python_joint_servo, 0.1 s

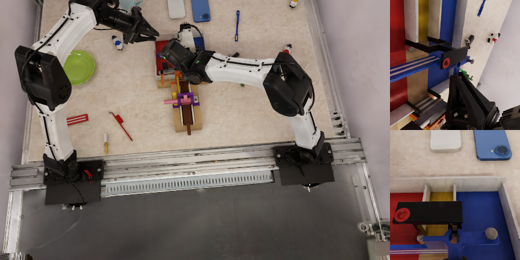R joints 56 124 93 -22 40 40, 388 -20 97, 79 3 -61, 4 -100 0, 10. L joints -23 127 113 -53 49 -49, 414 85 160, -6 -80 -60, 29 -59 76, 18. Camera -143 -11 912, 28 -2 -96, -8 -100 0
right.servo_j([0.979, 2.159, 1.624, -0.382, 0.697, 0.697])
right.gripper.move(0.010)
left.servo_j([-0.405, 2.208, 1.979, -0.928, 0.863, -0.853])
left.gripper.move(0.018)

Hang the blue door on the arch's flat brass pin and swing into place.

right.servo_j([0.978, 2.169, 1.631, -0.379, 0.699, 0.698])
right.gripper.move(0.000)
